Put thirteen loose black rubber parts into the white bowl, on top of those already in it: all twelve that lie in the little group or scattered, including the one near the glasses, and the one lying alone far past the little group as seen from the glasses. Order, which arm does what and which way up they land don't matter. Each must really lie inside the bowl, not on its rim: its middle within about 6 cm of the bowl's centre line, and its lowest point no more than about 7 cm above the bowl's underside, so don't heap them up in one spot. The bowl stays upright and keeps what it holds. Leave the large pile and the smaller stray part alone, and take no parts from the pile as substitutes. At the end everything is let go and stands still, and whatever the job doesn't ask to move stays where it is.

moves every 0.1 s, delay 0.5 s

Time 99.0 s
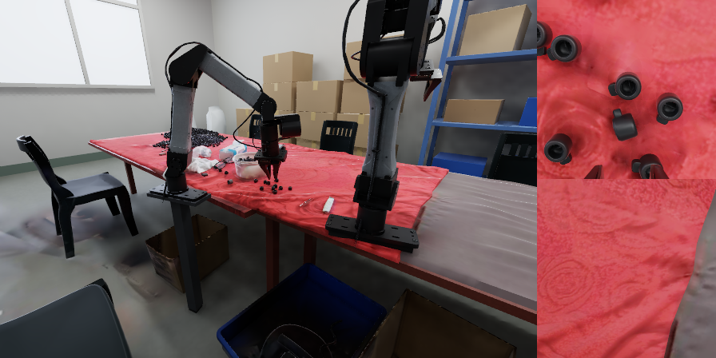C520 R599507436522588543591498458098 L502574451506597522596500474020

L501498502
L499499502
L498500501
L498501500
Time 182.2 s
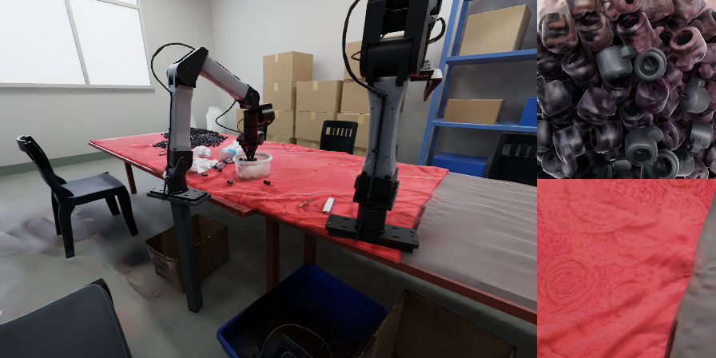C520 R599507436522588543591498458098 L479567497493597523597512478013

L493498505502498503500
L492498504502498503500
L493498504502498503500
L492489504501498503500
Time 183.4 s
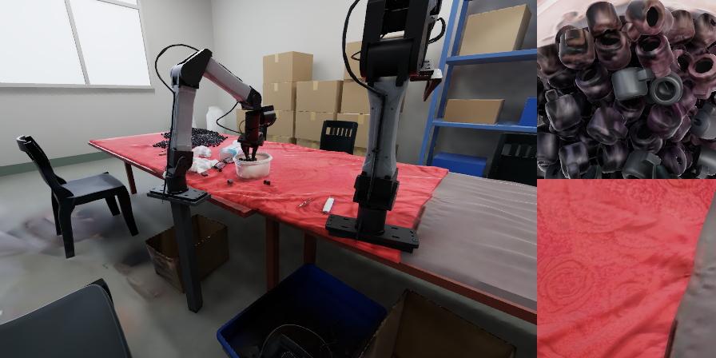C520 R599507436522588543591498458098 L475565501490597523598514488022

L468495504493493493500
L471505503494493493500
L475514501494494492500
L480520501494494492500
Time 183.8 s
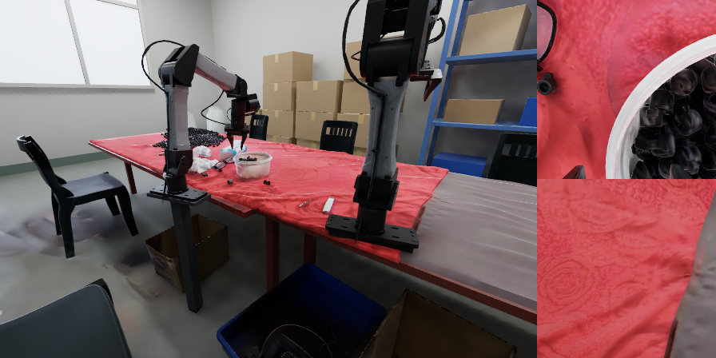C520 R599507436522588543591498458098 L460557505489598516599510505037

L490513503497497493500
L499514504499498493500
L504517503498499494500
L504519501497498494500
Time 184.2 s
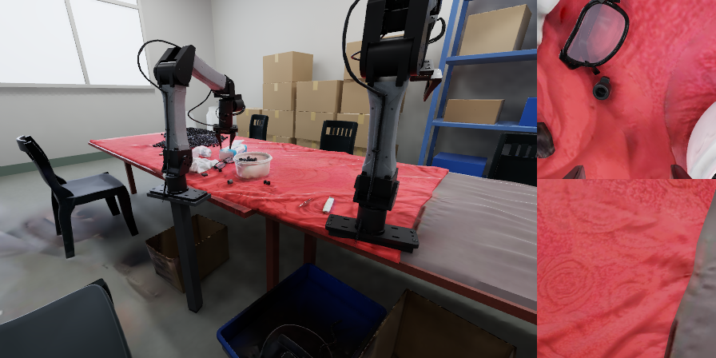C520 R599507436522588543591498458098 L447560508491599507598508518037

L503517502498498495500
L503513502499498495500
L504511502499498495500
L504510502499498495500
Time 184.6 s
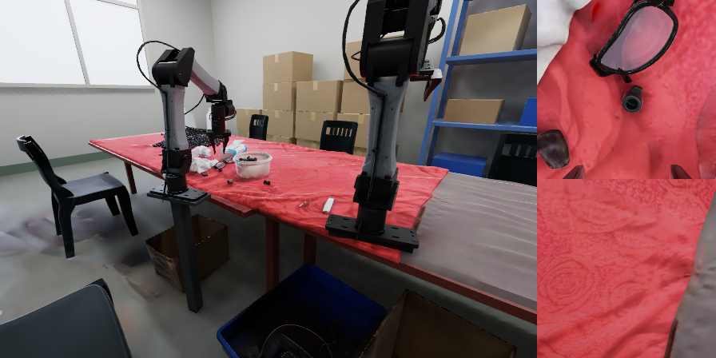C520 R599507436522588543591498458098 L443565508494600504597505524037

L504510501499497495500
L503510501499497496500
L504508501499498496500
L504506501499498496500
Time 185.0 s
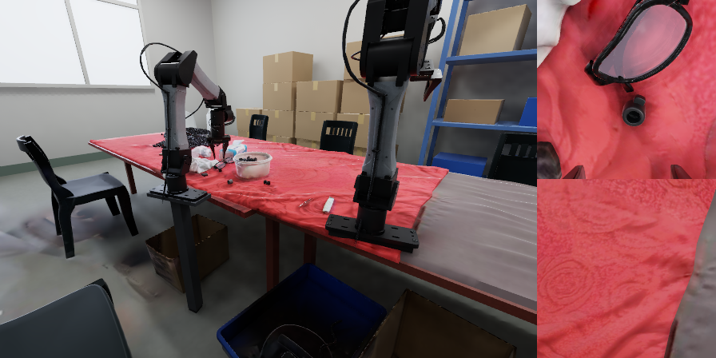C520 R599507436522588543591498458098 L442570508495600501596504526037

L504503500499499496500
L504502499499499497500
L504501499499500497500
L504501499499500497500
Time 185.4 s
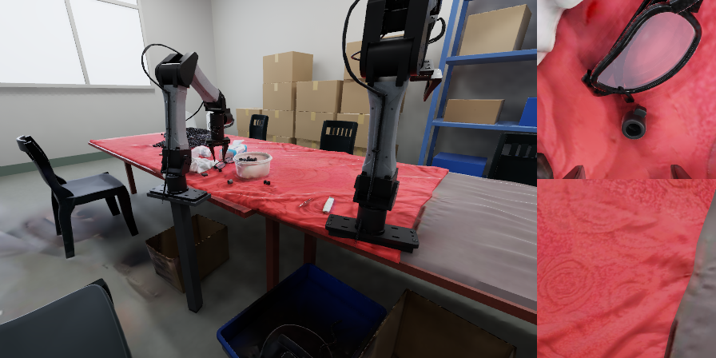C520 R599507436522588543591498458098 L442572509497600501596503528037

L504501499
L502501499
hold
hold
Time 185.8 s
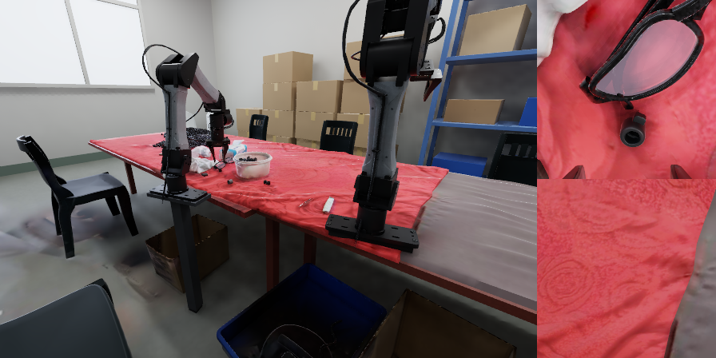C520 R599507436522588543591498458098 L442573509498600501596502529037

hold
hold
L499508500
L499514500
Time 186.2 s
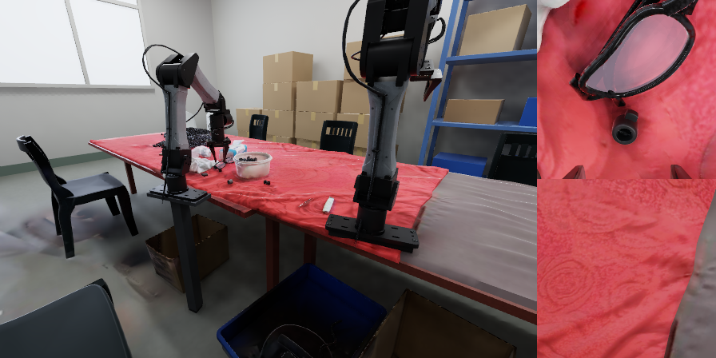C520 R599507436522588543591498458098 L443573509500600500596500529037

L499517500
L500513502
L501510504
L501508504
L500508504
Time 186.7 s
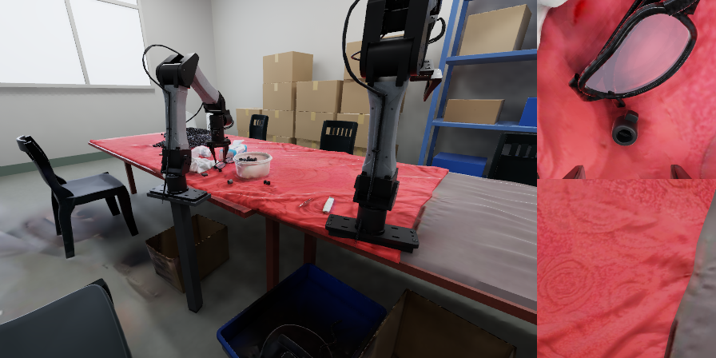C520 R599507436522588543591498458098 L442575508500600499596501529037

L500509503
L501509503
L501507502
L501503502501500500491
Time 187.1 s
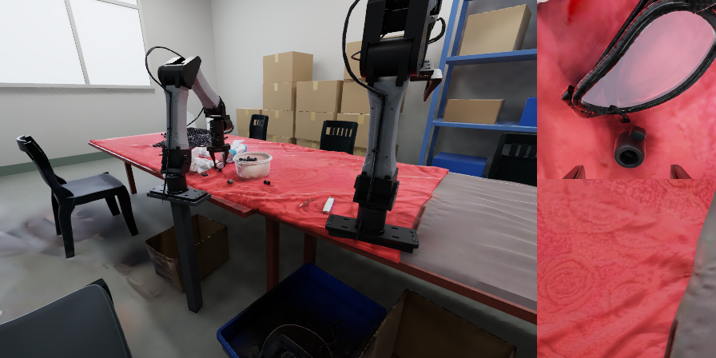C520 R599507436522588543591498458098 L442580508499600499596501530037

L501500502501500500491
L501499502501500500494
hold
hold
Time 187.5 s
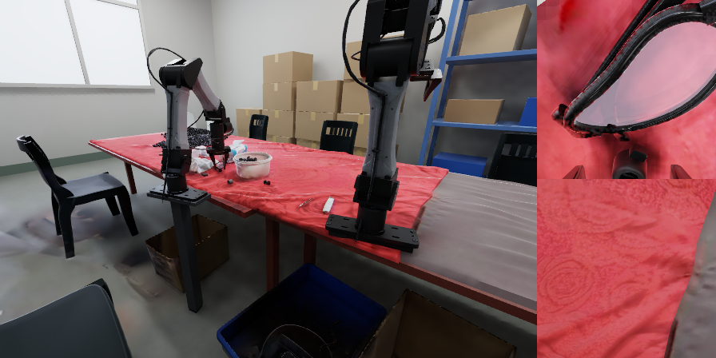C520 R599507436522588543591498458098 L442583508499600499595501530037

hold
L500500501500501500473
L500501501500501500473
L500501501500501500488
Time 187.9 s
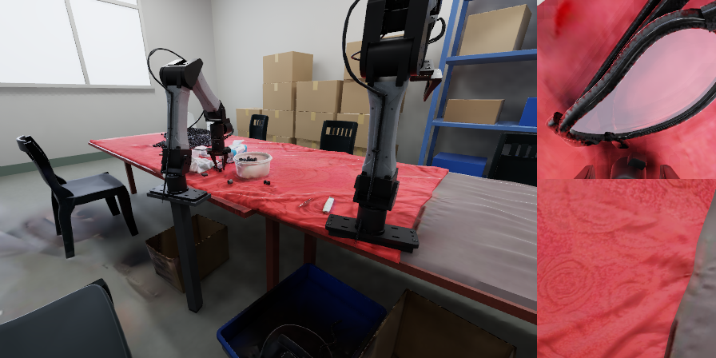C520 R599507436522588543591498458098 L442583508500600500595500530028

L500500501500500500488
L500500500500500500488
hold
L501490500
L501481500500501500490
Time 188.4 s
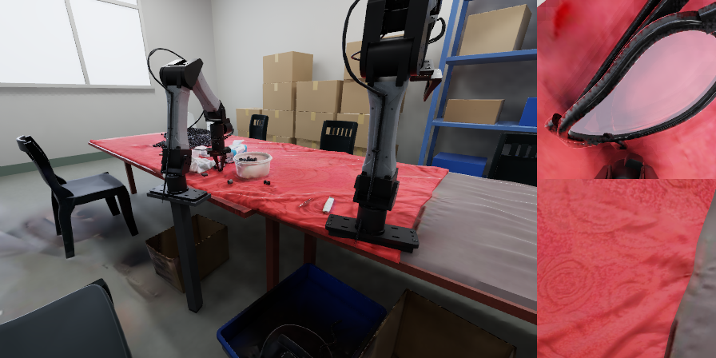C520 R599507436522588543591498458098 L442583508500600499595500530013

L506460501502505500490
L511442502504508500490
L519430501506511500490
L526428497506513501490
L534439491503513502490
L539448489502513503490
L540468488502511504490
L539485490502508504490
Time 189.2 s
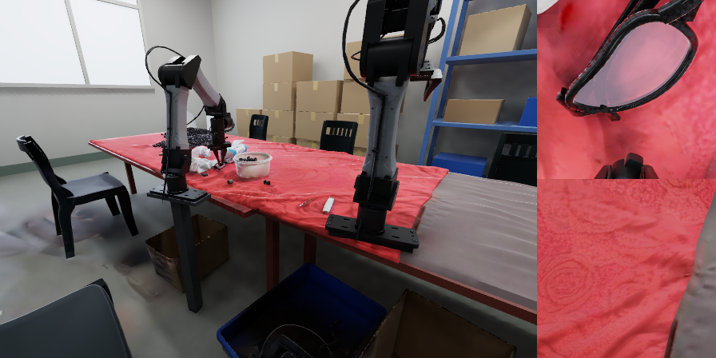C520 R599507436522588543591498458098 L445571510501600503597499525013

L532500492500505504490
L526515496501504504490
L523522501504504503490
L518521504505504501490
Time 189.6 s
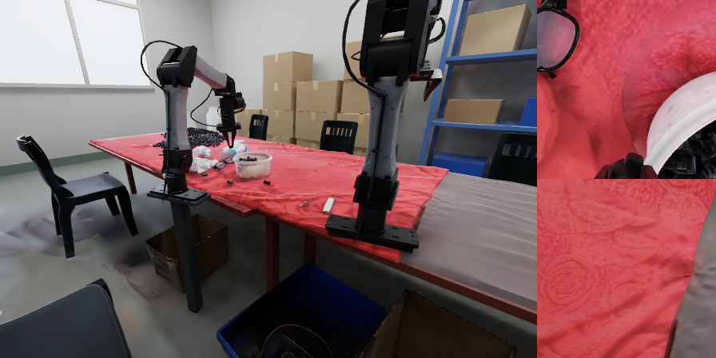C520 R599507436522588543591498458098 L461553510503600509600496508013

L512526504505503501490
L508528506505503501490
L505524506505502501490
L505519506504502500490
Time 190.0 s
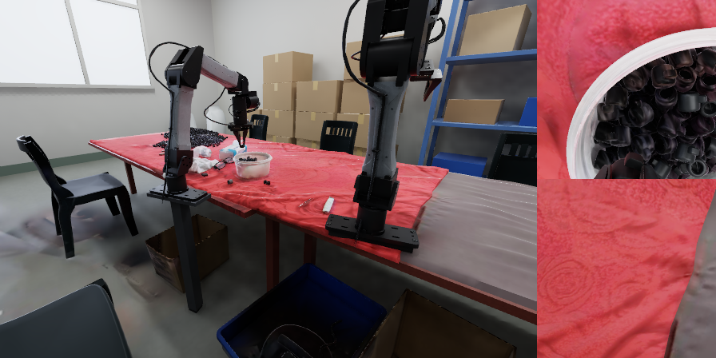C520 R599507436522588543591498458098 L471557507501600507600499500013

L504509506504501500514
L503503505504501500510
L501501504503501501507
L500501502
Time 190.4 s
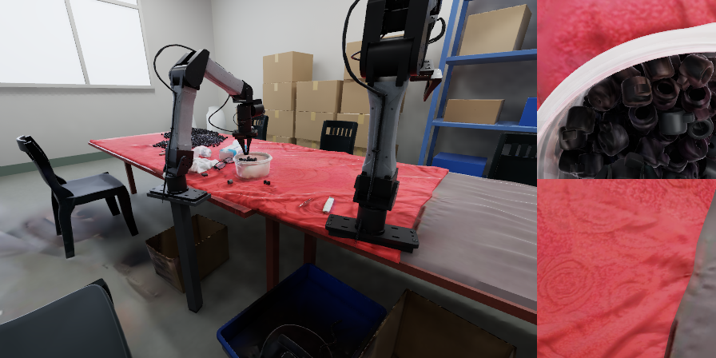C520 R599507436522588543591498458098 L473566506500600508600500496013

hold
hold
hold
L502493496501503501500
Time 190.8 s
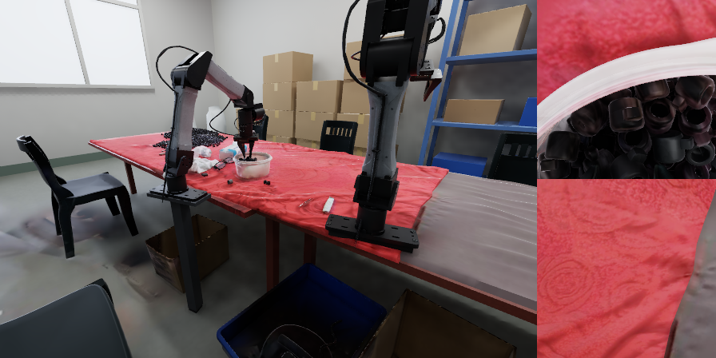C520 R599507436522588543591498458098 L475568507501599510600499496023

L505485491500505501500
L509480486499512502500
L510474484498518503500
L512472485499523502515
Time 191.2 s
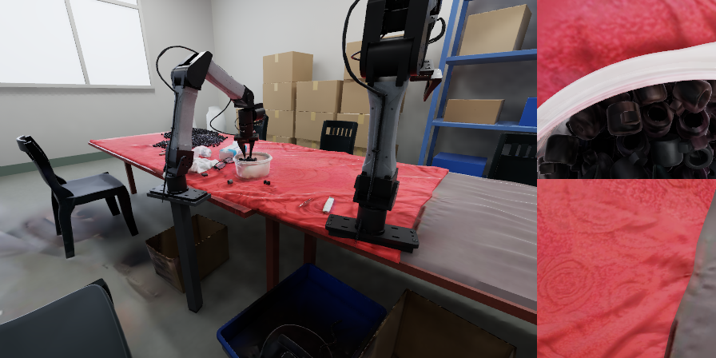C520 R599507436522588543591498458098 L475568508500599511600500496022

L511473483499525503515
L510476480498526503509
L511476480498527503500
L511477480498527503500
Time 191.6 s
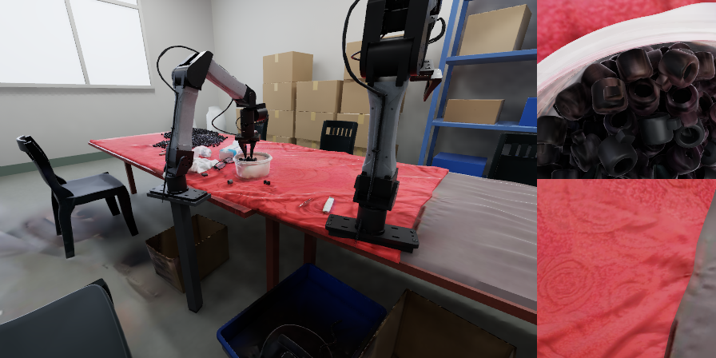C520 R599507436522588543591498458098 L477566504498600510599503486022

L511479480498527503500
L511482479498527503500
L512484479497527503500
L512487479497526504500
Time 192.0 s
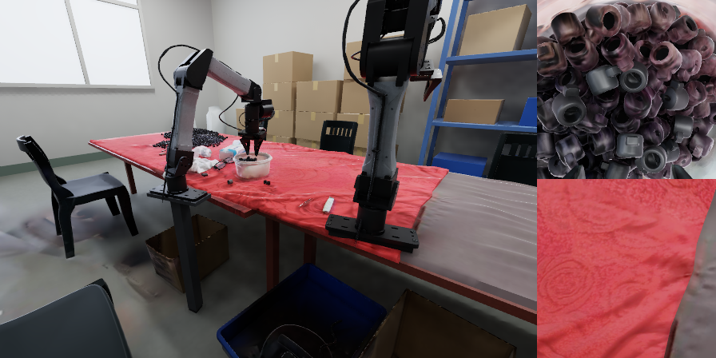C520 R599507436522588543591498458098 L482562498496600508592506461037

L512489479497526504500
L512494479497526505500
L511496478497526505500
L512497479497527505500
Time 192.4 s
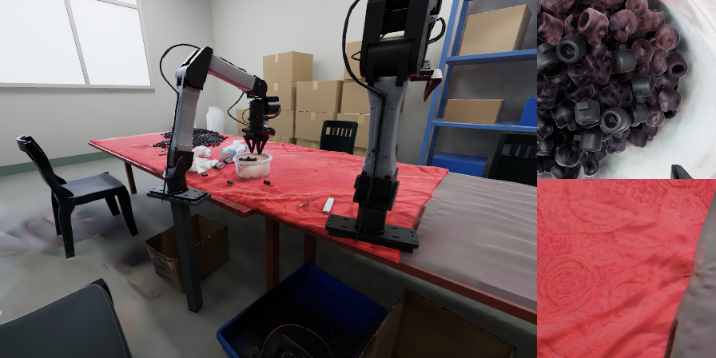C520 R599507436522588543591498458098 L486559491495600506577508437037

L512497480496527504500
L512499480496526504500
L511500480496526504500
L511502480496526504500
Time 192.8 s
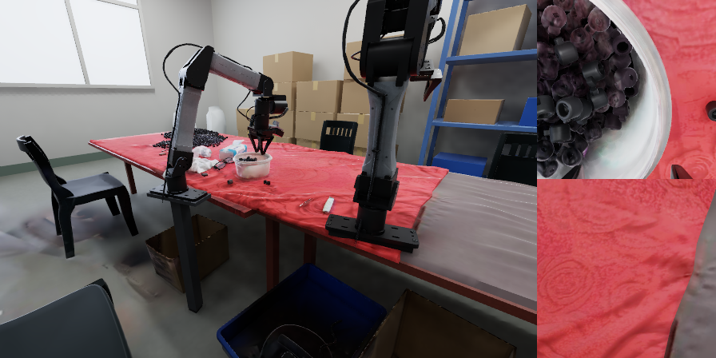C520 R599507436522588543591498458098 L491558484492599506557510418037

L512503481496527504500
L511506482497526504500
L511508483497526504500
L509511485497526504500
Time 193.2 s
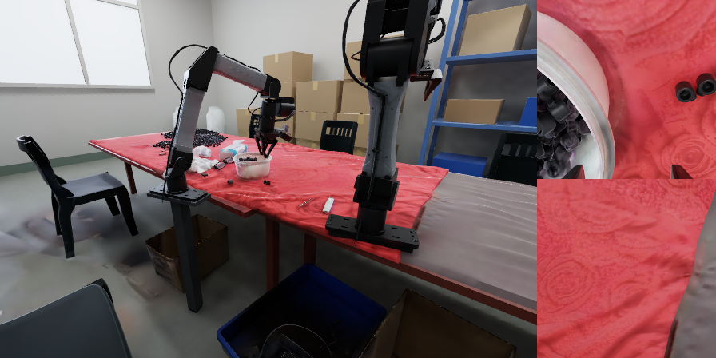C520 R599507436522588543591498458098 L495560477488599506532509406037

L509514487496527503500
L506510492497519502500
L503511494497517502500
L501512495497516502500
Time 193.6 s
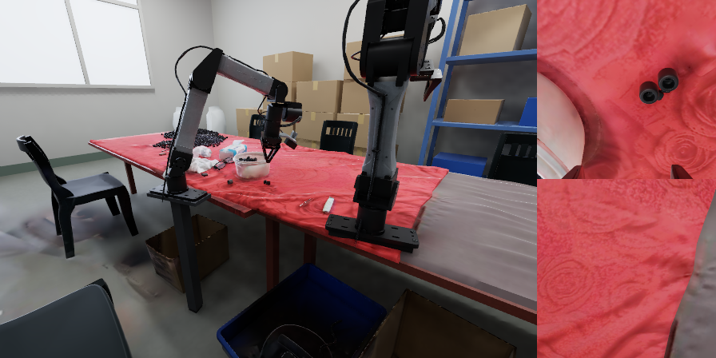C520 R599507436522588543591498458098 L498563470485599506505507400037

L501514494497516503500
L501511495497512502500
L501509497497511501500
L499507498498510501500
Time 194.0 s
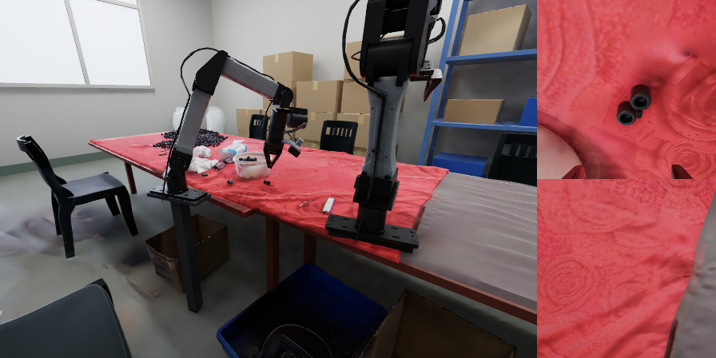C520 R599507436522588543591498458098 L501567467483598508482505402037

L499508498498510502500
L499509498498510502500
L499510498497510502500
L498508497497508502500
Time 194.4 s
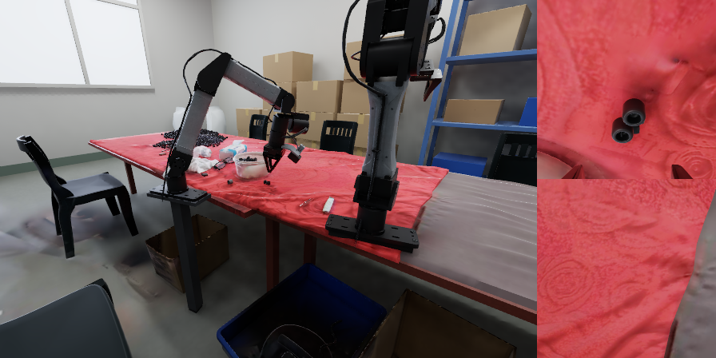C520 R599507436522588543591498458098 L501571466482598509469503405037

L499505498497506501500
L499502498498503501500
L499501497
L498500497
